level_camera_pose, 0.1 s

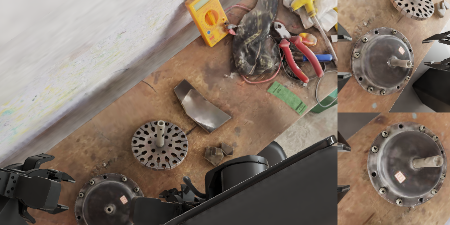R -9 943 -38, -41 91 5, 10 0 99, 47. L -217 901 -3, 51 85 -13, -23 -1 -97, 47. Camera 992, 0 98 18, 100 0 0
R498736240459591505510500599047 L446725249551585487477499403047

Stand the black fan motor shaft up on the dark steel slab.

R497737240458591504509499600047 L445727248551585488478499402046
